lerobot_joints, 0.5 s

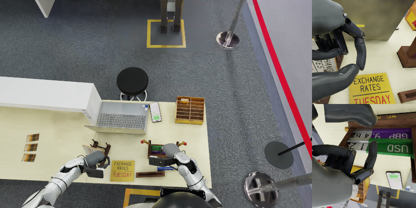R joints -23 7 33 -88 59 49 23, 375 25 184, -3 38 -92, 100 3 -2, 28, tips 68 94 118, 66 121 143, 46 91 76, 21 106 83, 1 113 79. L joints -19 61 -49 -87 -8 -3 -35, 293 324 207, -20 -59 -78, -91 41 -7, 0, tips 58 -117 75, 55 -127 120, 32 -104 59, 13 -114 66, -8 -116 61. Camera 71 36 1385, 47 3 -88, 6 -100 0
{"right_j1.pos": -22.8, "right_j2.pos": 7.2, "right_j3.pos": 32.7, "right_j4.pos": -88.1, "right_j5.pos": 59.3, "right_j6.pos": 48.9, "right_j7.pos": 23.5, "right_grip.pos": 28, "right_thumb_x.pos": 67.8, "right_thumb_y.pos": 93.6, "right_thumb_z.pos": 117.8, "right_index_x.pos": 65.8, "right_index_y.pos": 121.1, "right_index_z.pos": 142.8, "right_middle_x.pos": 45.8, "right_middle_y.pos": 90.6, "right_middle_z.pos": 75.6, "right_ring_x.pos": 20.7, "right_ring_y.pos": 105.8, "right_ring_z.pos": 83.2, "right_little_x.pos": 1.1, "right_little_y.pos": 113.3, "right_little_z.pos": 78.8, "left_j1.pos": -19.1, "left_j2.pos": 61.1, "left_j3.pos": -48.8, "left_j4.pos": -86.7, "left_j5.pos": -7.9, "left_j6.pos": -2.9, "left_j7.pos": -35.0, "left_grip.pos": 0, "left_thumb_x.pos": 58.0, "left_thumb_y.pos": -116.9, "left_thumb_z.pos": 75.0, "left_index_x.pos": 54.8, "left_index_y.pos": -127.1, "left_index_z.pos": 120.0, "left_middle_x.pos": 31.9, "left_middle_y.pos": -103.6, "left_middle_z.pos": 59.1, "left_ring_x.pos": 12.9, "left_ring_y.pos": -113.7, "left_ring_z.pos": 66.1, "left_little_x.pos": -8.3, "left_little_y.pos": -115.6, "left_little_z.pos": 61.1}

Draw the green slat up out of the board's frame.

{"right_j1.pos": -34.5, "right_j2.pos": 11.9, "right_j3.pos": 30.2, "right_j4.pos": -68.2, "right_j5.pos": 58.5, "right_j6.pos": 47.3, "right_j7.pos": 21.1, "right_grip.pos": 32, "right_thumb_x.pos": 67.6, "right_thumb_y.pos": 94.1, "right_thumb_z.pos": 117.2, "right_index_x.pos": 65.6, "right_index_y.pos": 120.6, "right_index_z.pos": 142.6, "right_middle_x.pos": 45.8, "right_middle_y.pos": 90.6, "right_middle_z.pos": 75.6, "right_ring_x.pos": 20.7, "right_ring_y.pos": 105.8, "right_ring_z.pos": 83.2, "right_little_x.pos": 1.1, "right_little_y.pos": 113.3, "right_little_z.pos": 78.8, "left_j1.pos": -19.1, "left_j2.pos": 61.1, "left_j3.pos": -48.8, "left_j4.pos": -86.7, "left_j5.pos": -7.9, "left_j6.pos": -2.9, "left_j7.pos": -35.0, "left_grip.pos": 0, "left_thumb_x.pos": 58.0, "left_thumb_y.pos": -116.9, "left_thumb_z.pos": 75.9, "left_index_x.pos": 54.7, "left_index_y.pos": -126.5, "left_index_z.pos": 119.6, "left_middle_x.pos": 31.9, "left_middle_y.pos": -103.6, "left_middle_z.pos": 59.1, "left_ring_x.pos": 12.9, "left_ring_y.pos": -113.7, "left_ring_z.pos": 66.1, "left_little_x.pos": -8.3, "left_little_y.pos": -115.6, "left_little_z.pos": 61.1}
